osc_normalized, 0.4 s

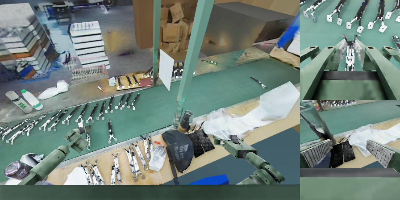R 491 -426 215, 75 -1 -66, -2 -100 0, 85. L 649 500 45, 58 21 -78, 34 -94 0, 26. Base. Camera 114 1 938, 68 0 -73, 0 -100 0

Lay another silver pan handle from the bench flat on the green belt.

[0.000, 0.000, 0.000, 0.000, 0.000, 0.000, -1.00, -0.002, 0.002, -0.052, 0.003, 0.004, 0.002, 1.00, 0.000, 0.000, 0.000]
